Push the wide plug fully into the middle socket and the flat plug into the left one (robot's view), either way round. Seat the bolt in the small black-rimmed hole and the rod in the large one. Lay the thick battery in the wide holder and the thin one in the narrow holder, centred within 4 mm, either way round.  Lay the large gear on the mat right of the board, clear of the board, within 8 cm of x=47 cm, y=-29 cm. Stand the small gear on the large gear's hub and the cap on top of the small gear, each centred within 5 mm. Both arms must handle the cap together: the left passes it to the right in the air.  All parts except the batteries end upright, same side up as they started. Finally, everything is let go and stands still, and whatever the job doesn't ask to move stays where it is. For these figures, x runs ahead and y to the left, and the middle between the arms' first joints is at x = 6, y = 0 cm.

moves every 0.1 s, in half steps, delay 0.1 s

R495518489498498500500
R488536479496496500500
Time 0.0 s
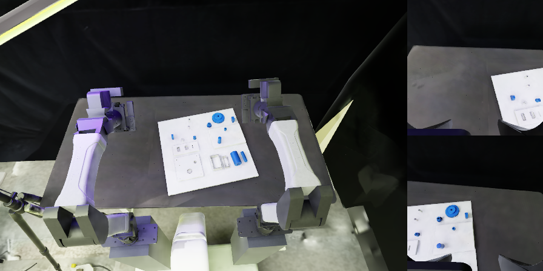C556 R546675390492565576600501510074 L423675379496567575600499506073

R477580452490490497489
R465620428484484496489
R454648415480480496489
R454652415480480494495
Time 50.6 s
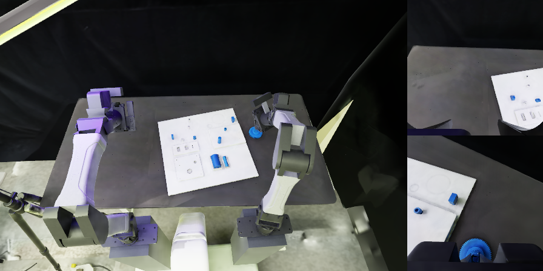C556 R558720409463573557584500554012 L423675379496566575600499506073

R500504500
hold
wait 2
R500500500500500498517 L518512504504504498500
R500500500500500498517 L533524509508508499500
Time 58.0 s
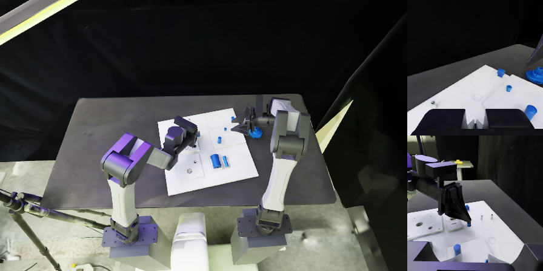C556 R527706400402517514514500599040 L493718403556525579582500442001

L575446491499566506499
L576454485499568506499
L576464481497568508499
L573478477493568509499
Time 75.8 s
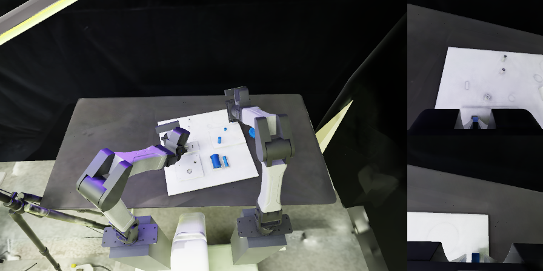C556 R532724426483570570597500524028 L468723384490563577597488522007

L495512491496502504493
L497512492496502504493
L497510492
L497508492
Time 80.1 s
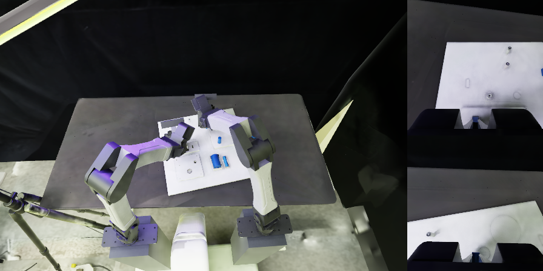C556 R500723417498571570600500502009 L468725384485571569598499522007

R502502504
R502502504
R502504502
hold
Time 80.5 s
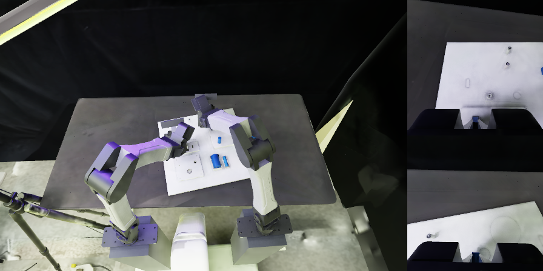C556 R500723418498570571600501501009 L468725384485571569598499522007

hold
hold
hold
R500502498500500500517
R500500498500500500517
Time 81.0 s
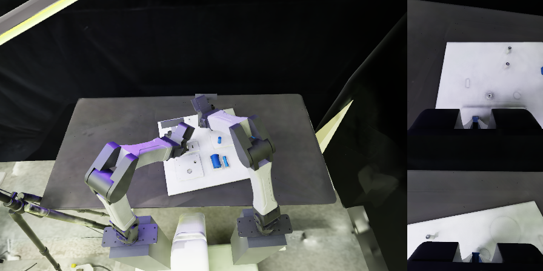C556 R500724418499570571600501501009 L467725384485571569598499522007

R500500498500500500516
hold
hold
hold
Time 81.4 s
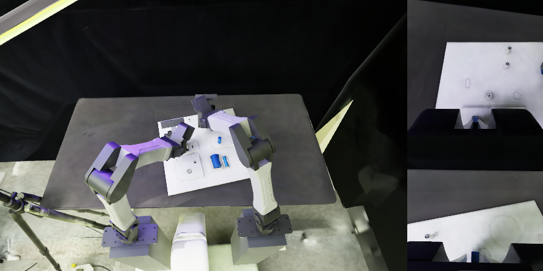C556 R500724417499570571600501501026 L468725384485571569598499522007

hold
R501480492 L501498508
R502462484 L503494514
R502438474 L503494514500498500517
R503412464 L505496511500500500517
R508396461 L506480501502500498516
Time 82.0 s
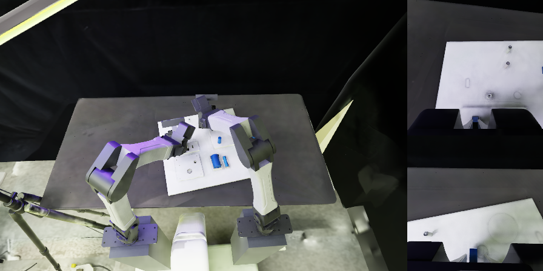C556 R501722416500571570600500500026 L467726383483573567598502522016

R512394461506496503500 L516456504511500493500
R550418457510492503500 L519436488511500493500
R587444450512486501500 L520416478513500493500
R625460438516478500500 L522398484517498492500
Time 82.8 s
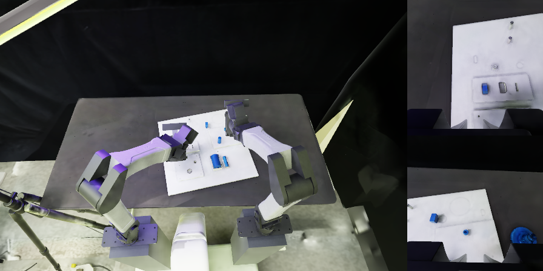C556 R532709397495565576600502506026 L467719371482580558598511516026

R618434463542454504500 L618458670532510481500
R602442462536454499500 L629474683530516481500
R582450462532452499500 L637472688532520477500
R545460470526454498500 L628464679534518477500
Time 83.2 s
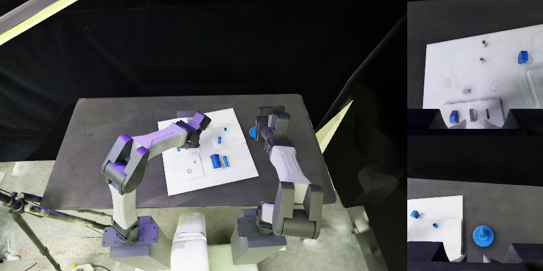C556 R558702390487552585599504513026 L481722387485580558599512509028

R519470474522458498500 L616456670537516475500
R490478481514466499500 L595450642536512477500
R477482488510474499500 L575448616532508479500
R477484492508482499500 L554446590530504481500
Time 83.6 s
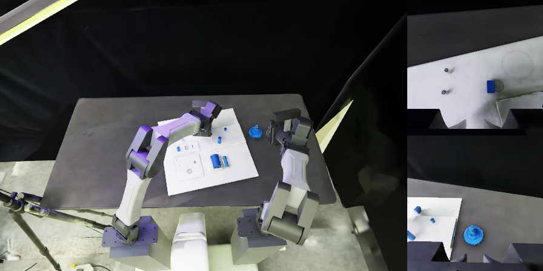C556 R565699387476544586597502526026 L494725403493580560600508501028

R485486493506488499500 L541444574530500481500
R489488493504490498500 L532444563530498483500
R489488493504492498500 L530444561530498483500
R490490495504494498500 L532444563530498483500
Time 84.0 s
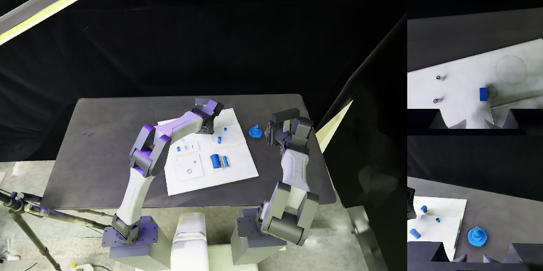C556 R563698387472543586595502530026 L496725406495580560600508499028

R494494495 L532444563530498483500
L532446561530496483500
R500504498 L527454553528496485500
R500504500 L522468542521498486500
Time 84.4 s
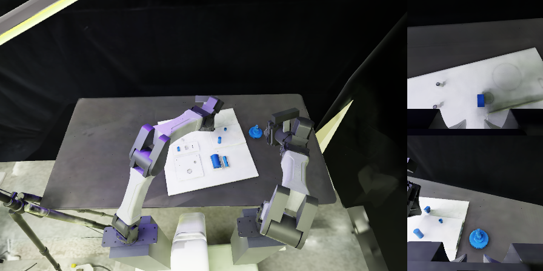C556 R562696387470541586595501533026 L497722409497577564600505499028

L517476532517498490500
L512480523513498493500
L508486517509498495500
L505490509506498497500
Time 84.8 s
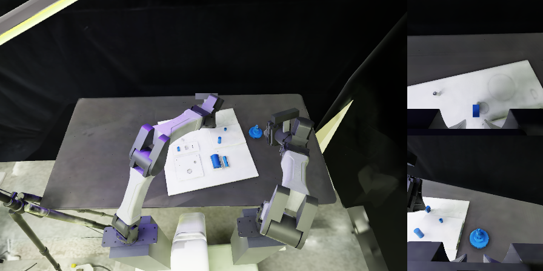C556 R562697386470541586595501533026 L499719413499573569600501500028

L504494504
hold
hold
L498500496
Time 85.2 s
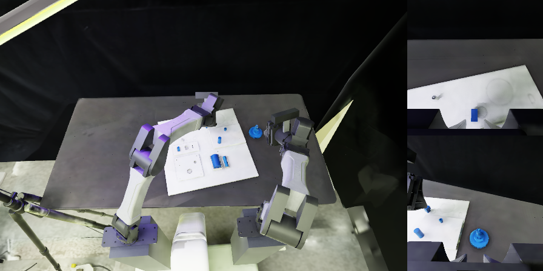C556 R562697386470541586595501533026 L500718414500571571600500500028

L499500494
L499500494
L498500496
L498502496
L498500496
L498500496
L498500496
L498502496
L498514504
L497528512
L498540518
L498550524
L498550522
L499542514
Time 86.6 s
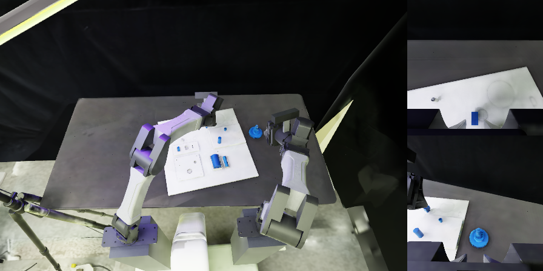C556 R563697387470542586595501532026 L499721416499571571600500502028

L503528510
L505520511
L505520509
L505520509
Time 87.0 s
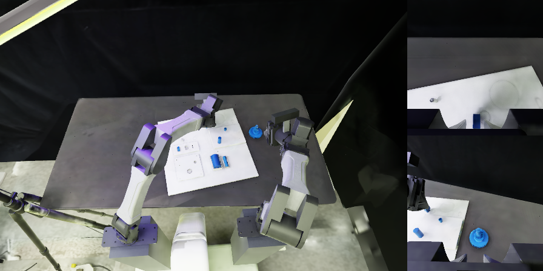C556 R563697387470542586595501532026 L499722416499571571600500502028

L503520506
L502516504
L502508502
L502498502
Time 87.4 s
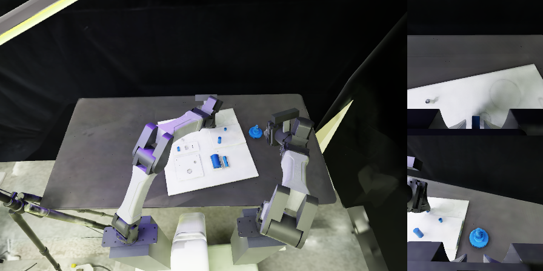C556 R563697387470542586595501532026 L499725417499572570600500501028

L504492502
L504494502
L502494502
L502494502
L502494502
L502494502
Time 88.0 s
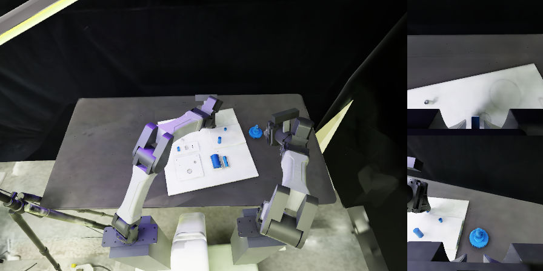C556 R563697387470542586595501532026 L499725417499571570600500501028

hold
hold
hold
hold
L498500498500498500472
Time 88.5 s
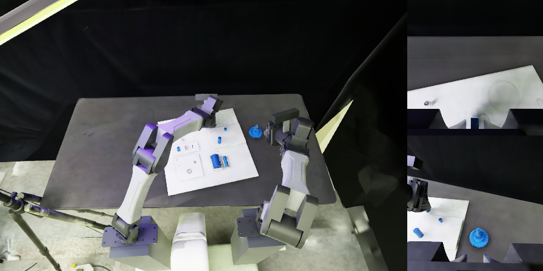C556 R563697387470542586595501532026 L499725418500571570600500501028

L498500498500498500472
L498500498500500500484
L498500498500500500491
L498500498500500500491
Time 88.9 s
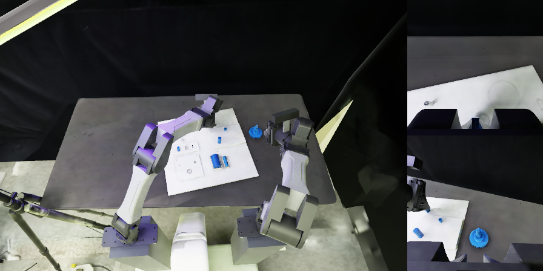C556 R563697387470542586595501532026 L499725418500571570600500501009

L498500498500498500491
L498492498
L498484498502500498491
L498472498
L498462498504500496491
L489442487507498495491
L480424474507496493491
L457402444511490487491
L441388422516484479491
L425418400521478474491
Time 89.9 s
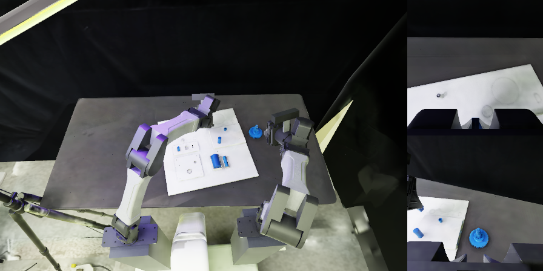C556 R563697387470542586595501532026 L494717409500571571600497503009

L419450398525472468491
L424492408525472470491
L433518421525474472491
L458526456522480476491
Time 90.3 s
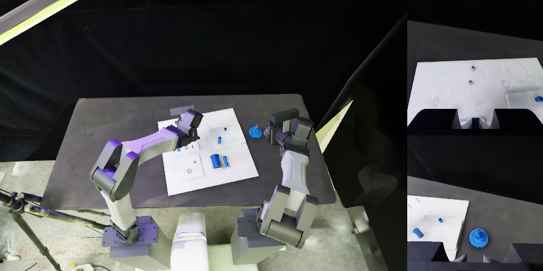C556 R563697387470542586595501532026 L481714391499566575599488512009

L476524480522484478491
L497510508522488482491
L504502516520492484491
L506496517515494487491
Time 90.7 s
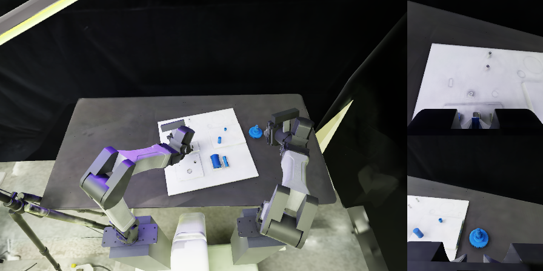C556 R563697387470542586595501532026 L476722385499562578596480517009

L503506510511494493491
L499508506506494497491
L496510502
L494510499
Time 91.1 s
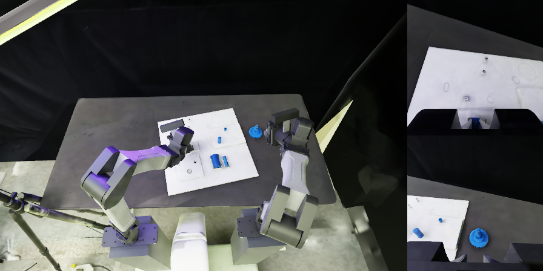C556 R563697387470542586595501532026 L477722387500559581596476517009

L494510497
L494510495
L494510495
L494510497
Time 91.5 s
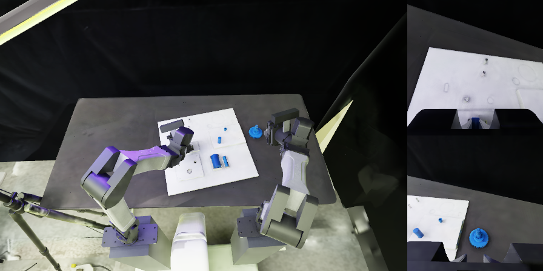C556 R563697387470542586595501532026 L476722387499558581595476518009

L496506500
hold
hold
hold
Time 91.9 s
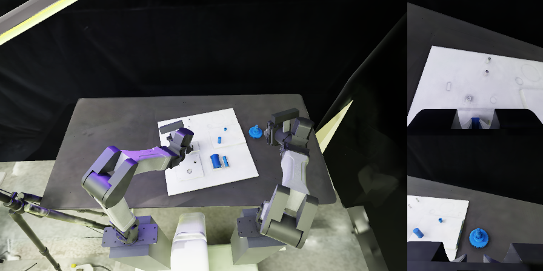C556 R563697387470542586595501532026 L476723387498558581595476519009

L498502496
L497504494
L491504491
L483506486
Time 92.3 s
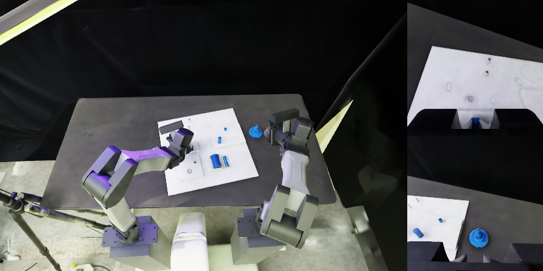C556 R563697387470542586595501532026 L476723387498557582595475519009

L484506480
L486508477496502502491
L488508477493502505491
L490508479491502507491
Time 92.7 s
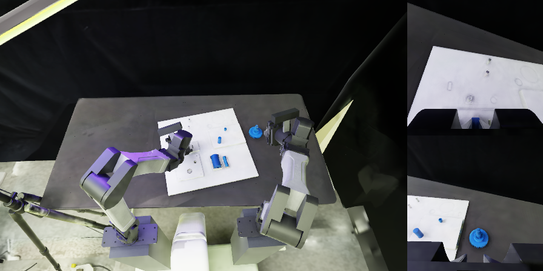C556 R563697387470542586595501532026 L475723386499556583595473519009

L494508481486502517491
L496510484484500523491
L495510489477498530491
L498512498475498532491
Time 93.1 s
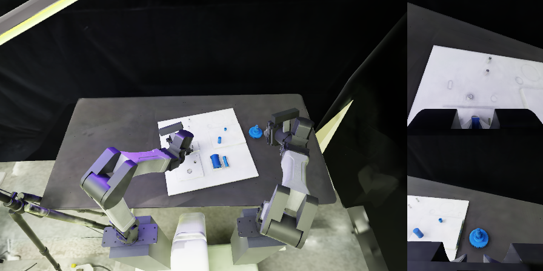C556 R563697387470542586595501532026 L476723386497558582595477520009

L496510496480498524491
L493506491486500517491
L493500491493500509491
L493500491493500507491
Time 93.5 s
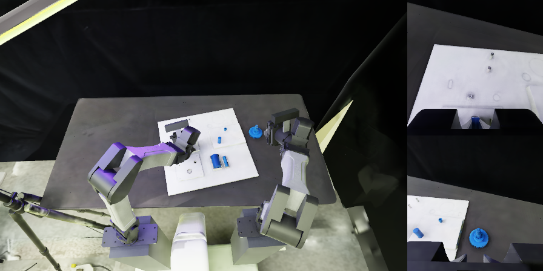C556 R563697387470542586595501532026 L476724386491563577597487522009

L493500491493500507491
L493500491493500507491
L493502491495502508491
L493504493495502506491
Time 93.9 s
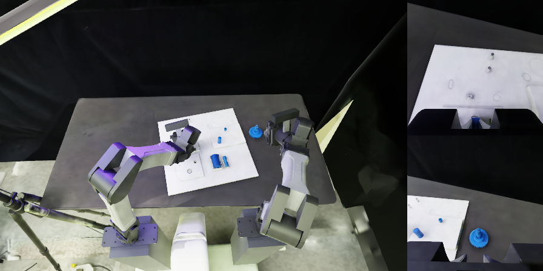C556 R563697387470542586595501532026 L476724386490563577597488522009

L493504493495502506491
L493504493495502506491
L493504493495502506491
L495506493
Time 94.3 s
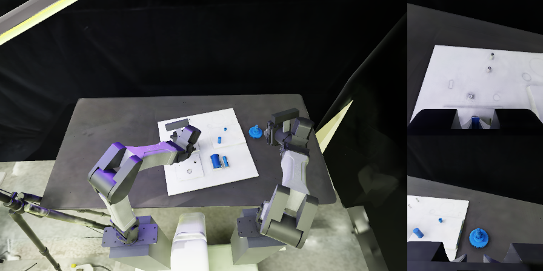C556 R563697387470542586595501532026 L476724386490564576597489522009

L495506493
L499510494491500513491
L502514496484500523491
L504516498482500518491
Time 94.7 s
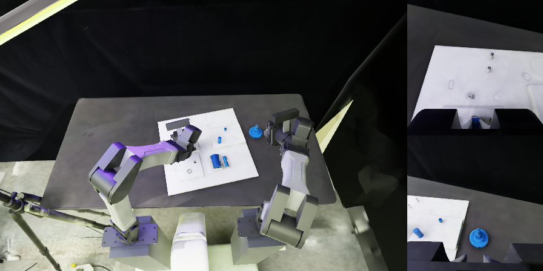C556 R563697387470542586595501532026 L476723386487565575597494522009

L502516498483500510491
L502514500486500501491
L502514500484500496491
L504514498488500495491
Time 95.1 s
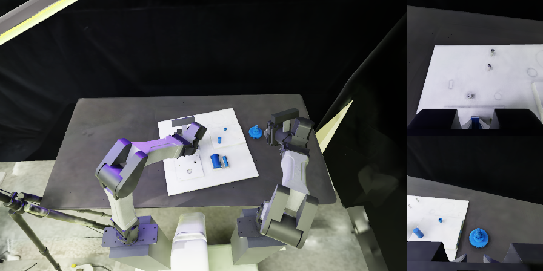C556 R563697387470542586595501532026 L477724386483569571598501522009

L504514498491500493491
L504514498496500496491
L504514496
L504510498
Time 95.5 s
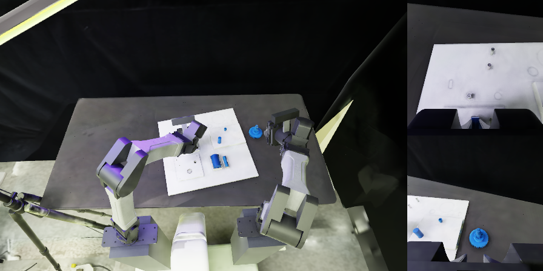C556 R563697387470542586595501532026 L477724386483570569598502522009

L504506498
L504506498
L504506498
L504506498
L504506498
L504506498
L504506498
L504504498
L504504498
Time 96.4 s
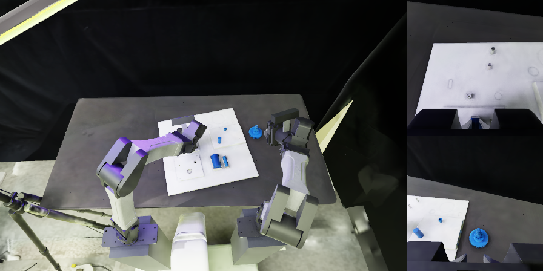C556 R563697387470542586595501532026 L477725387484571568598501522009

L504502498
L504502498
hold
L502500502
L502498504
L502498504502500498517
L502496502502500498517
L502496502502500498516
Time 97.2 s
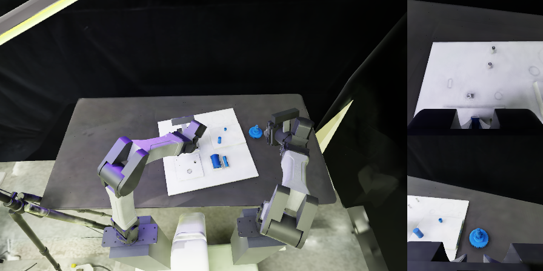C556 R563697387470542586595501532026 L477726386484572567598501522019

L505488513508500497500
L508484517510500497500
L506484517510500497500
L506486517510498497500
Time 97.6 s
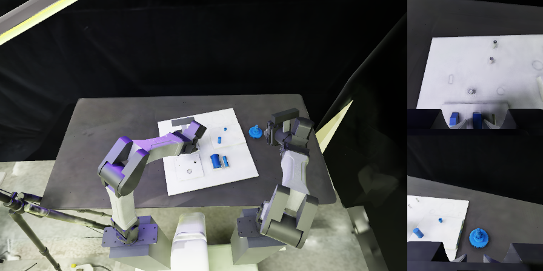C556 R563697387470542586595501532026 L476727385484574565598503521026

L504486516510498497500
L506470505508498497500
L505456490506498499500
L506434474
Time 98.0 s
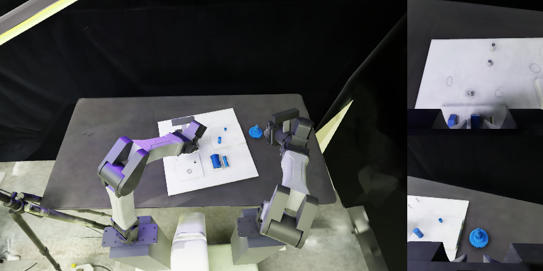C556 R563697387470542586595501532026 L477726386484573567598501522026

L508412461
L514402463
L517404469504498498500
L528424497504510500500
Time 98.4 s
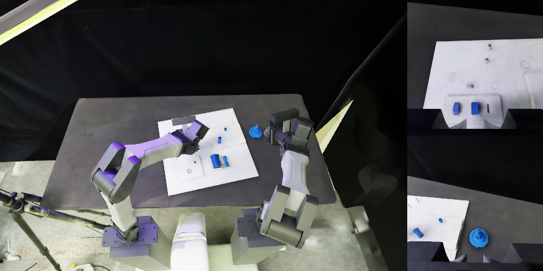C556 R563697387470542586595501532026 L479717381485572567598501520026

L539446514502524500500
L566458543500546502500
L598462566500566500500
L617466579500576498500
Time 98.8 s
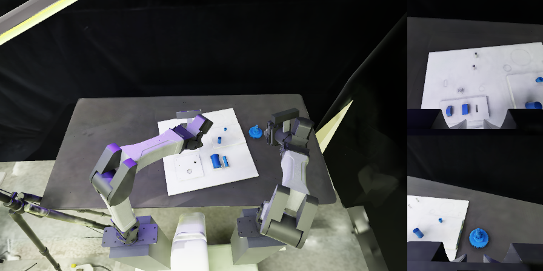C556 R563697387470542586595501532026 L486709383493572570600501508026

L615472577500578498500
L593476561500568500500
L576478547502558500500
L580488548502558500500
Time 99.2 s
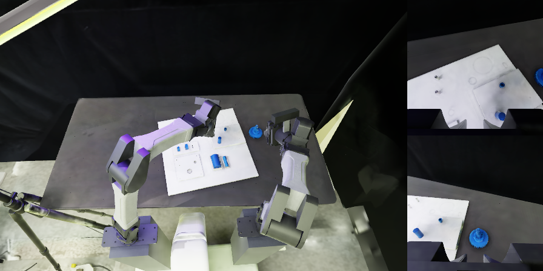C556 R563697387470542586595501532026 L502707395517572568597500475026

L591498557502560500500
L589532559500558498500
L578564548500554500500
L551570529498542502500
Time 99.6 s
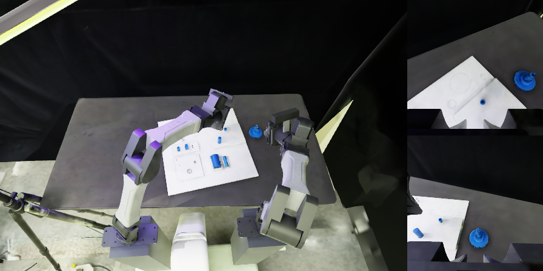C556 R563697387470542586595501532026 L515708404535571562587500451026

L540556522500532500500
L529516517502522496500
L524484518507514493500
L520470520509508491500
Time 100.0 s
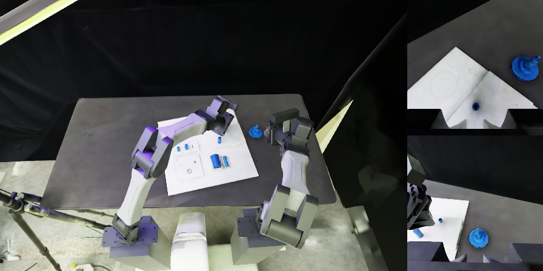C556 R563697387470542586595501532026 L518721405540575553579500439026

L516472520509504493500
L511480515505504494500
L507482513504502496500
L505486511
